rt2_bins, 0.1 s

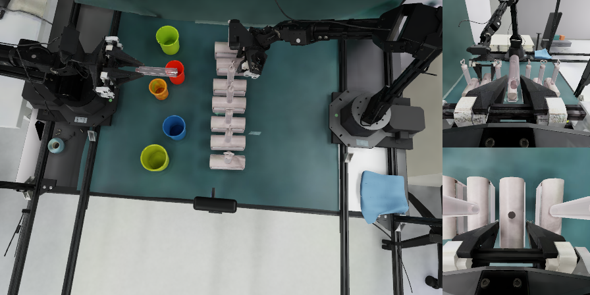R 144 -42 72, -2 48 -88, 100 6 1, 45. L 0 220 263, 0 -100 0, -100 0 2, 19. Camera -315 -9 901, 20 1 -98, 8 -100 1

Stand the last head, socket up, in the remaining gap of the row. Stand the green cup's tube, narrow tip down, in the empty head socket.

0 127 127 128 128 128 128 255 128 128 128 128 128 128 255
